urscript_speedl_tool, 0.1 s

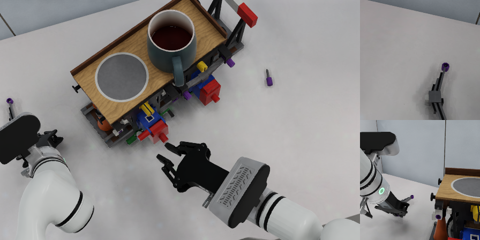R -22 800 186, -75 42 51, 57 0 82, 19. L -284 899 236, -38 79 48, 78 0 63, 11. Camera 922, 0 96 30, 100 0 0

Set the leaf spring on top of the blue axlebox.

speedl(in_tool([0.003, -0.048, -0.031, 0.41, 0.22, -0.26]), a=5) # right
rq_move(180) # right
speedl(in_tool([0.005, 0.000, 0.001, -0.03, 0.01, 0.00]), a=5) # left
rq_move(255) # left
